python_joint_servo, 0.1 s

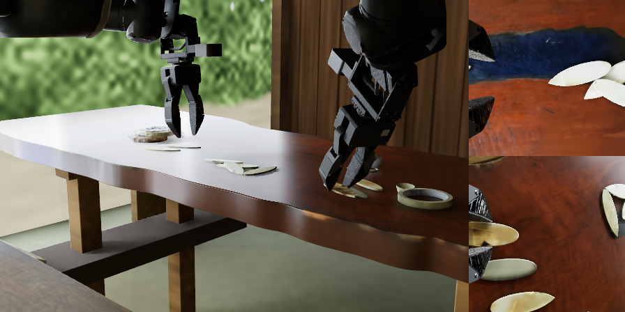R joints -54 -68 89 -93 -39 15 30, 404 -286 27, 19 46 -86, 92 -39 0, 29. L joints -45 39 -64 -95 -24 49 -76, 453 185 57, 0 -11 -99, -100 2 0, 43. Camera -432 -838 300, 70 68 -22, 70 -72 0
right.servo_j([-0.948, -1.186, 1.560, -1.624, -0.680, 0.265, 0.532])
right.gripper.move(0.029)
left.servo_j([-0.785, 0.679, -1.119, -1.659, -0.414, 0.851, -1.322])
left.gripper.move(0.043)

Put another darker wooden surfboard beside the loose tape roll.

right.gripper.move(0.023)
left.servo_j([-0.812, 0.466, -1.208, -1.527, -0.409, 0.633, -1.262])
left.gripper.move(0.044)
